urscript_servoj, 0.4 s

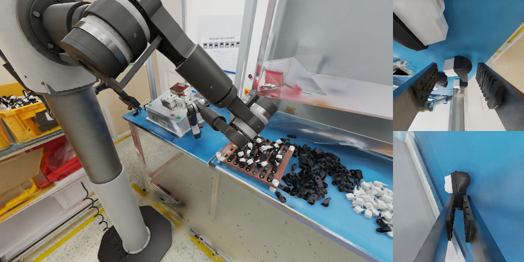R joints -58 55 24 -97 24 53 102, 488 -235 27, 49 25 -83, -49 -71 -51, 11. L joints 79 105 -90 -91 -163 -70 -3, 483 328 27, 53 3 -85, -6 100 0, 51. Camera -212 -737 629, 67 47 -57, 58 -82 0
servoj([-1.0123, 0.9657, 0.4210, -1.6920, 0.4221, 0.9269, 1.7763]) # right
rq_move(219) # right
servoj([1.3867, 1.8373, -1.5737, -1.5920, -2.8475, -1.2161, -0.0521]) # left
rq_move(93) # left

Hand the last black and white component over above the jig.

servoj([-1.0090, 0.9626, 0.4231, -1.7022, 0.4243, 0.9351, 1.7777]) # right
rq_move(255) # right
rq_move(99) # left
